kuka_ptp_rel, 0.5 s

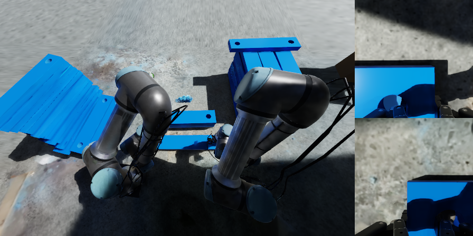R joints 78 -42 151 -199 -90 -17, 309 -236 22, 0 0 -100, -9 100 0, 39. L joints 47 -37 157 -211 -90 -48, 266 235 22, 0 -1 -100, -9 100 -1, 39. Camera 84 -10 968, 40 9 -91, 10 -99 -5

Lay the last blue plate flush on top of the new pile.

R: PTP_REL {A1 -0.48, A2 -10.45, A3 1.81, A4 8.76, A5 0.36, A6 -0.49}
R: GRIP(0.2)
L: PTP_REL {A1 0.16, A2 -12.06, A3 2.17, A4 9.94, A5 0.00, A6 0.14}
L: GRIP(0.0)
